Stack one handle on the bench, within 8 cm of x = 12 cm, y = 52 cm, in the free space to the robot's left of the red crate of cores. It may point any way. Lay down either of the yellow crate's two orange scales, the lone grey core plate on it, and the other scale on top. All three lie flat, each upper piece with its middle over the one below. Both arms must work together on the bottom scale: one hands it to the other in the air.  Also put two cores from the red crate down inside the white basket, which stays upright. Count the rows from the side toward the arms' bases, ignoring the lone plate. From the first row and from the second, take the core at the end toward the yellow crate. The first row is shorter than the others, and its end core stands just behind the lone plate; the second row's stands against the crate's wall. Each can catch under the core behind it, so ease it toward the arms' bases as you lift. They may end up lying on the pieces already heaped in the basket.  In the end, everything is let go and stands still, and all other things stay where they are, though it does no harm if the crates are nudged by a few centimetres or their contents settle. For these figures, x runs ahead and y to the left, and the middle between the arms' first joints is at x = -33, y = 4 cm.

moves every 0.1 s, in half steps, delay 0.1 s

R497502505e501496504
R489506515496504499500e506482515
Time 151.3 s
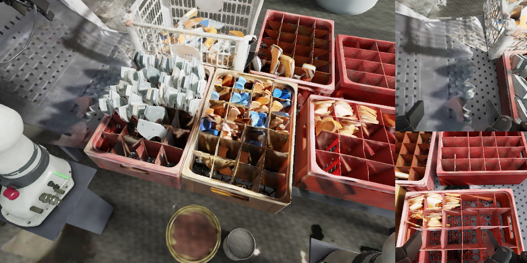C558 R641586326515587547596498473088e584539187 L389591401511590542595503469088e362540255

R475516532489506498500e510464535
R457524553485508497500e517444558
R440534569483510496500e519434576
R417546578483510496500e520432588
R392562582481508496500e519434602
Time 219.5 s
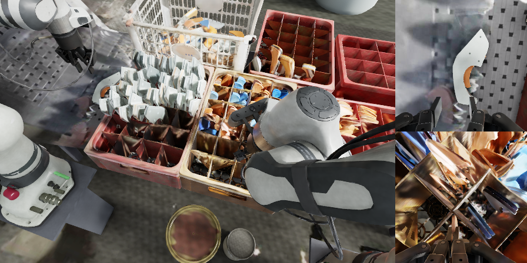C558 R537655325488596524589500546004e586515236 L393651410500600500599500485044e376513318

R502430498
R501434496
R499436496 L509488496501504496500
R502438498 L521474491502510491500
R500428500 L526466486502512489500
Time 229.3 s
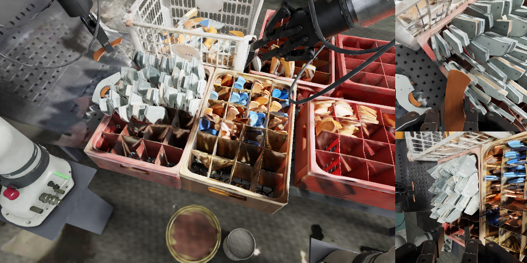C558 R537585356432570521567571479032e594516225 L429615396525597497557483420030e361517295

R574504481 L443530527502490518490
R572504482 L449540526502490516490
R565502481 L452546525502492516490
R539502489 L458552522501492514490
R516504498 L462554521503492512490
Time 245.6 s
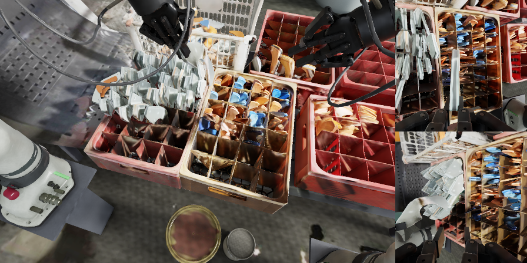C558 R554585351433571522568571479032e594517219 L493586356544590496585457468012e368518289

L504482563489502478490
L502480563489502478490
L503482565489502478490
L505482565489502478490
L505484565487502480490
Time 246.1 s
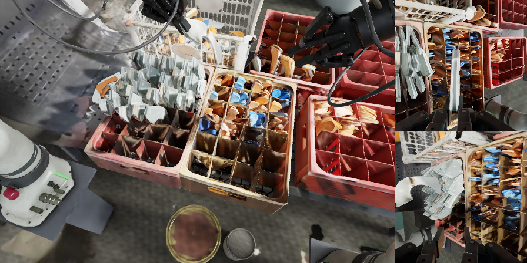C558 R554585351433571522568571479032e594517219 L493582373560579487575439473012e370515299

L505480565487502480490
L503482567490502482490
L499484568492500483490
L501486567493500485490
L501486566493502487490
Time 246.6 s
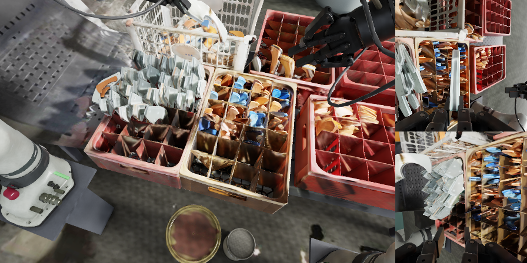C558 R554585351433571522568571479032e594517219 L493578391571568480564426479012e375513311

L500490570494502491490
L500490570496500493490
L497492568
L497494566
L498494570
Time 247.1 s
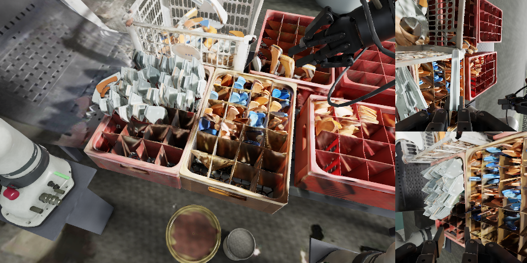C558 R554585351433571522568571479032e594517219 L493577409575562477559422481012e382514323

L496496571
L497502568
L497508568
L499510566
L500522564
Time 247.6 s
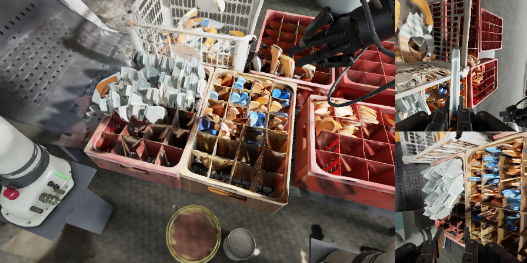C558 R554585351433571522568571479032e594517219 L492579426575562477559422481012e388518336

L505532558
L506538554
L508544545
L508548537
L512554534
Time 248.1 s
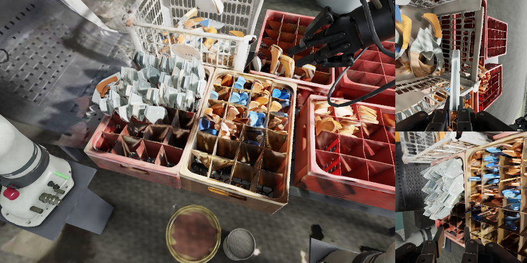C558 R554585351433571522568571479032e594517219 L493589440574563477560422481012e394524349

L514554536
L514554536
L512554534
L512554534
L512552534
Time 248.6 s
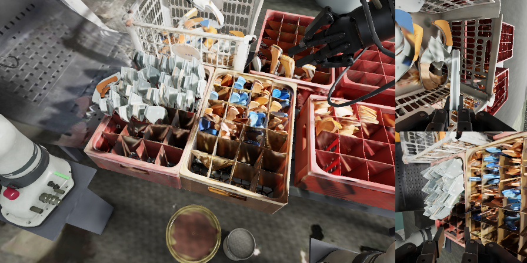C558 R554585351433571522568571479032e594517219 L495605448574563477560422481012e398531359

L509530521
L508524519
L506522517
L507532523
L506524517
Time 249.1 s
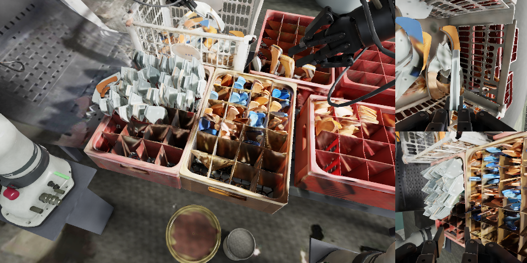C558 R554585351433571522568571479032e594517219 L497615454574562477560422481012e401536365

L507510513
L504508509
L504514509
L504514509
L504508509
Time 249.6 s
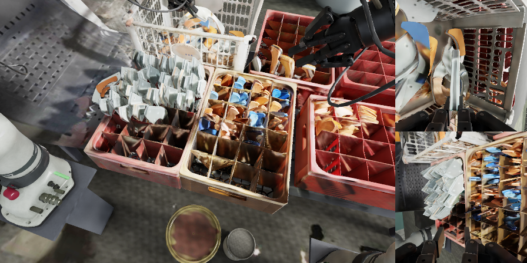C558 R554585351433571522568571479032e594517219 L498620456574562476560422481012e402540368

L504508509
L504510509
L504506507
L503498503
L502494502
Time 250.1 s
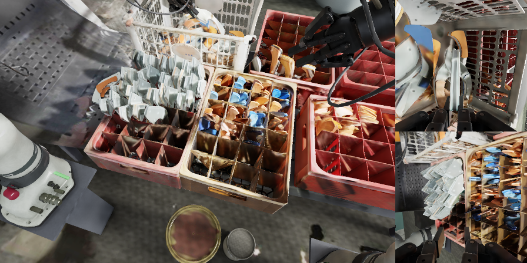C558 R554585351433571522568571479032e594517219 L498622458575562476560422481012e403542370

L502496502
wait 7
L500504500
L500510500
L500512500
L500512500
L500512500
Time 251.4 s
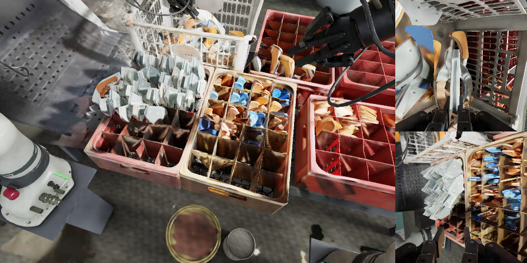C558 R554585351433571522568571479032e594517219 L499624458575562477559422481012e403543370

L500510500
L500512500
L500514500
L500512500
L500512500
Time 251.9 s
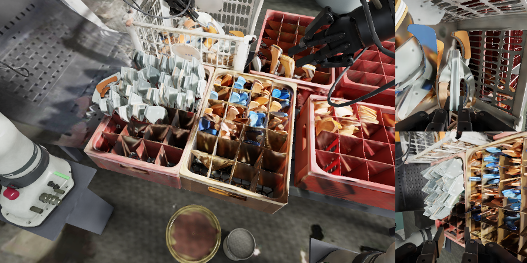C558 R554585351433571522568571479032e594517219 L498626458575562477559422481012e403543371

L500512500
L500510500
L500512500
L500512500
L500512500
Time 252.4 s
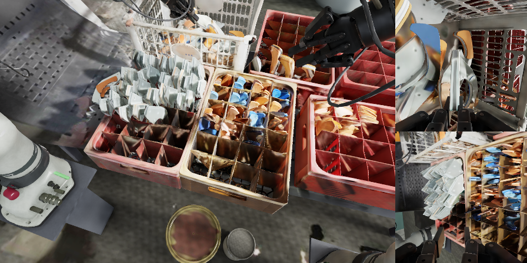C558 R554585351433571522568571479032e594517219 L499628458575562477559422481012e403544371

L500518500
L502520500
L502518498
L502516498
L500520498
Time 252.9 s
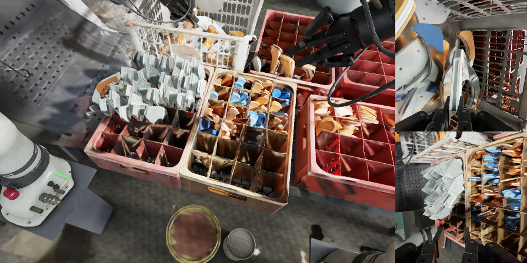C558 R554585351433571522568571479032e594517219 L498631458575562477559421481012e403545372

L500522498
L500500500500500500490
L500500500
hold
hold
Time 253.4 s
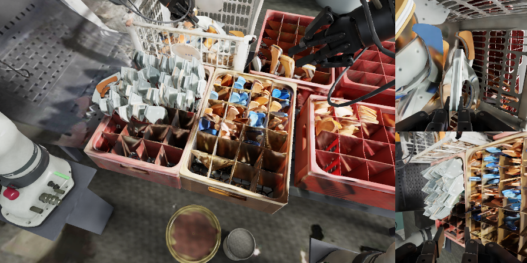C558 R554585351433571522568571479032e594517219 L499631458576561477558421481012e403545372

hold
L498502498500500500528
L498502498500500500528
L498502498500500500527
L500500500500500500518
L502500500500500500508
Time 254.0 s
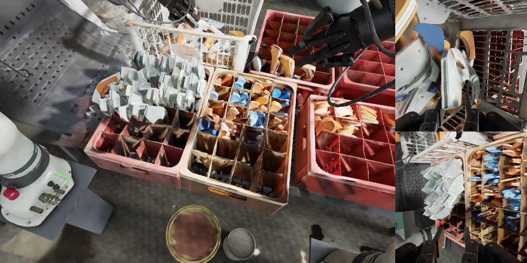C558 R554585351433571522568571479032e594517219 L498631458576561477558421482036e403545372

hold
hold
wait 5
L500508500
L500516500
L498522500
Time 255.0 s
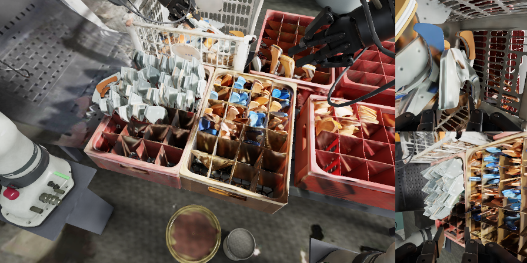C558 R554585351433571522568571479032e594517219 L498632458576561477558421482040e403545372

L496520501
L487502505
L479486507
L473476508
L472476504
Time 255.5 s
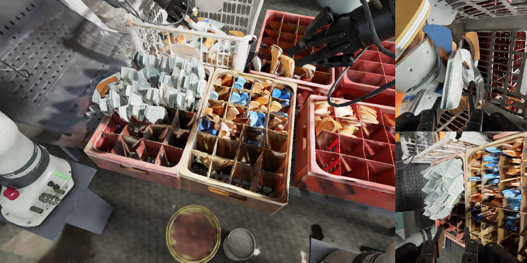C558 R554585351433571522568571479032e594517219 L495633460576561477558421482040e402546373

L474478504
L476474503
L482452502
L485432499
L487408499
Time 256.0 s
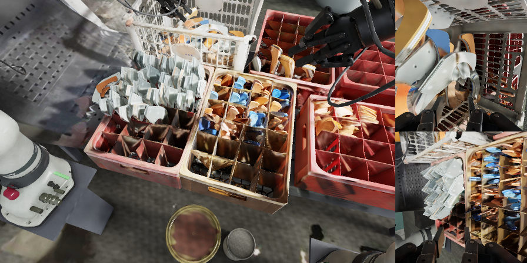C558 R554585351433571522568571479032e594517219 L490624461576561477558421482040e399542372

L486400501
L486398501
L488402501
L492422500
L492438502
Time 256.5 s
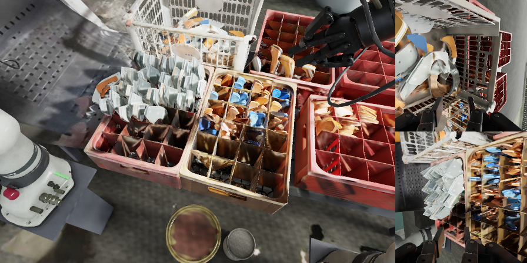C558 R554585351433571522568571479032e594517219 L488601462576561477558421482040e396536367

L496472501
L498492498
L499504496
hold
hold
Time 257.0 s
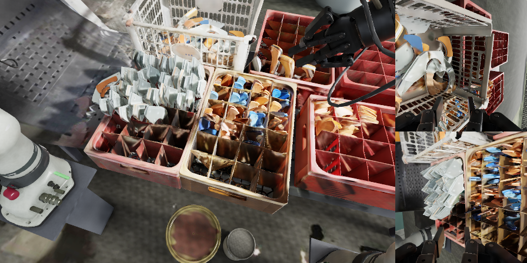C558 R554585351433571522568571479032e594517219 L487593462576561477558421482040e395536367

hold
L502494491e499496496
L513484468498502500500e498484482
L527472430497504503500e495468462
L539462393495508507500e492452440
L542458361495510513500e488442419
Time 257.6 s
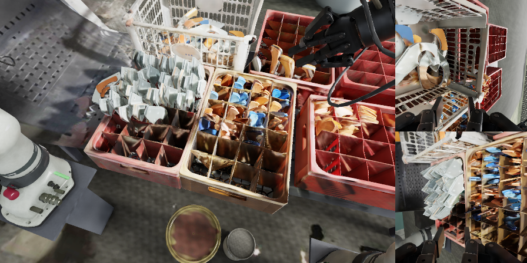C558 R554585351433571522568571479032e594517219 L491589452574561474559421481040e394531361

L542464332496510517500e484440403
L536476307499512521500e479440384
L523496287504512526500e475444366
L503518282507512531500e471454357
L484544286512510536500e468468349
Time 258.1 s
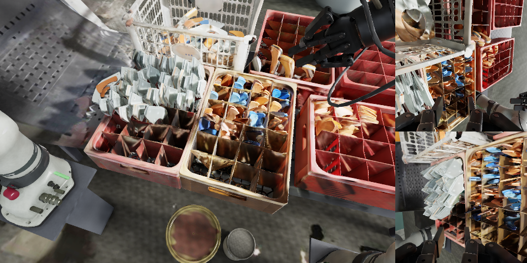C558 R554585351433571522568571479032e594517219 L500582404558574465570433474040e390518333

L459570302517506539500e469484345
L430596321525504546500e473498336
L412608342529502547500e468512333
L405600397529496538500e470526361
L397602437527494537500e478532388
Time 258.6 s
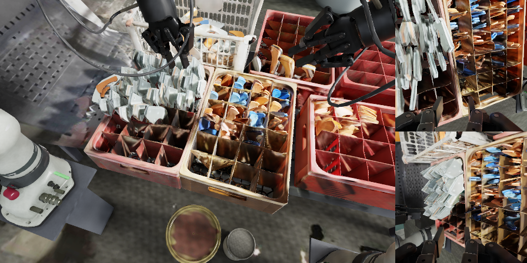C558 R554585351433571522568571479032e594517219 L486603358524595479587469461040e382516295

L402590459528494533500e479536398
L414570475525494527500e483536416
L433548493519494518500e489530441
L459528501510496510500e495516468
L488508501e498506490
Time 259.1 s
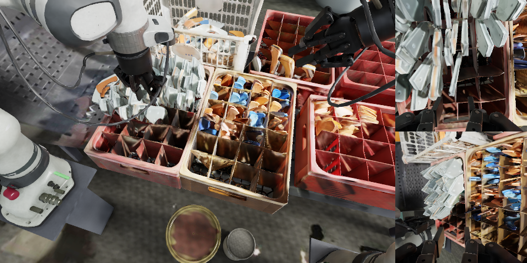C558 R554585351433571522568571479032e594517219 L464622350500600500592500462040e377524274

hold
hold
hold
hold
L500506502498506500484
L501512504498512500484
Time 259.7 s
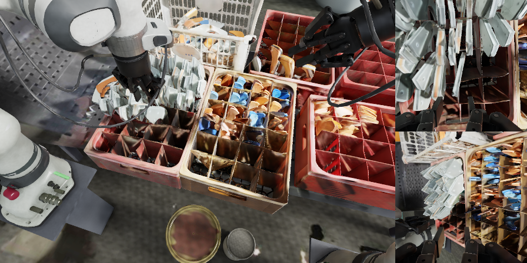C558 R554585351433571522568571479032e594517219 L463622350500600501593501462040e377524273

L501510504500510498487
L501510504502510498500
L498512500500514500500
L498512502500512500500
L501512504500510500500
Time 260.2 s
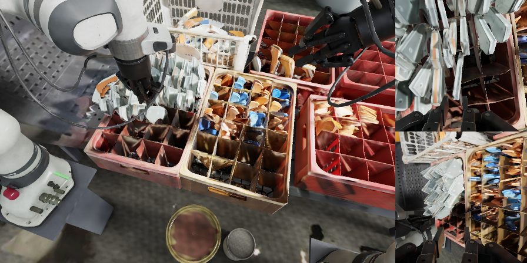C558 R554585351433571522568571479032e594517219 L463625350499600500588501453023e377523275

L501512504500512498500
L500512502500510500500
L500512502
L502512500
L502512500
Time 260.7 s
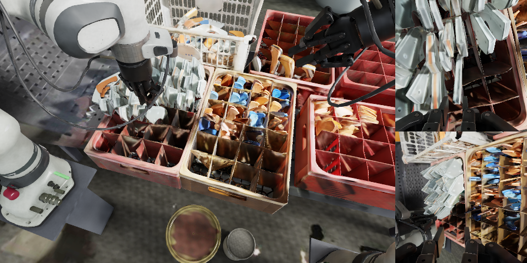C558 R554585351433571522568571479032e594517219 L463628351499600500584501446023e378522277

L502514500
L500516500
L500514500
L502514500
L504514499
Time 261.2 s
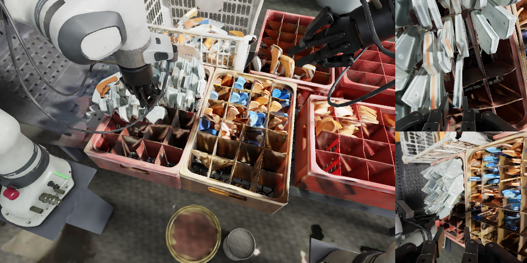C558 R554585351433571522568571479032e594517219 L463631351499600500584501446023e379521279

L502514500
L502514500
L502512500
L502514498
L500514500
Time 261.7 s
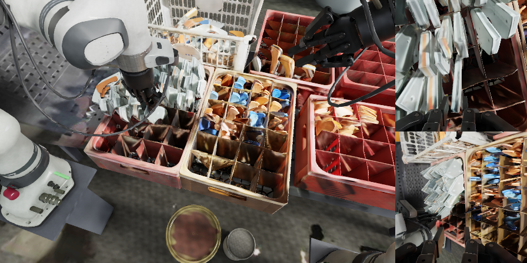C558 R554585351433571522568571479032e594517219 L463634351499600500584501446023e380521280

L502514500
L502512500
L502508500500500498476
L502504500500500498476
L502502500500500498479
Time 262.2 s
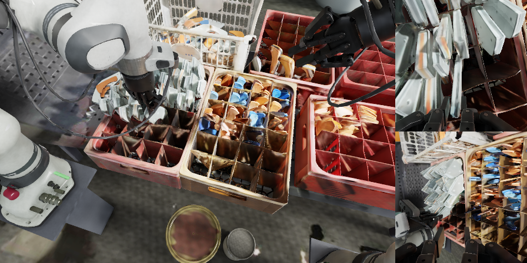C558 R554585351433571522568571479032e594517219 L463636351499600500584501446015e380520281

L500500500500500500490
L500500500500500500490
L500500500500500500490
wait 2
L498494492507500494490
L494486483516500490490
L489472478520500487490
L487464478518500488490
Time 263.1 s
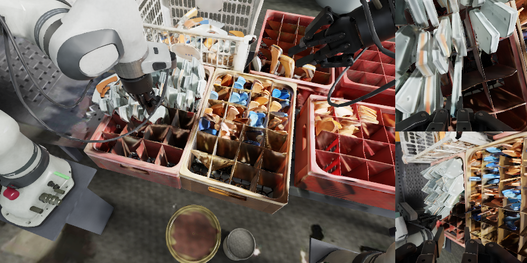C558 R554585351433571522568571479032e594517219 L463635351502600505584500446010e378522277

L491458488512500489490
L491458490508500492490
L494456491505500497490
L497456495
L500456498
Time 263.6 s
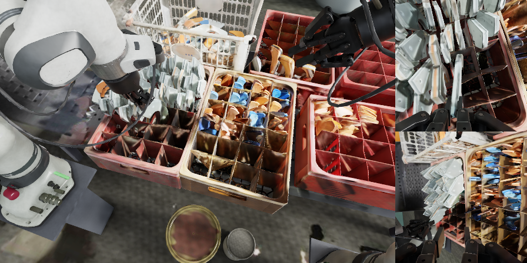C558 R554585351433571522568571479032e594517219 L461624347510598516584501446010e364532263

L498454500
L498454498
L498454498
L498444500496500501490
L496432501495498503490
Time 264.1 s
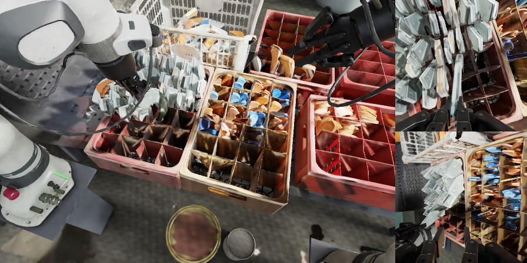C558 R554585351433571522568571479032e594517219 L461613346510598516584501446010e362534261

L499420504488496494490
L505420505482494484490
L504428509479494472490
L504434507478492468490
L509442514480492466490
